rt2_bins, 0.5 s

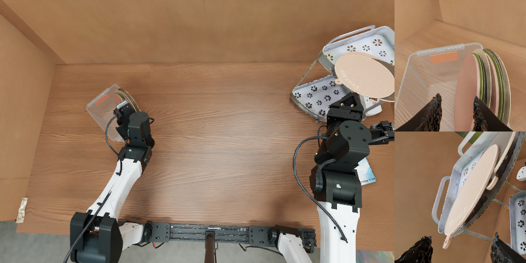R 381 -371 390, 82 -53 -23, -45 -34 -83, 48. L 426 318 198, 69 61 -39, 62 -78 -13, 27. Camera 152 -10 945, 27 7 -96, 3 -100 -6

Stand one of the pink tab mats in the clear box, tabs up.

0 148 122 114 188 99 94 127 130 128 119 129 131 128 182
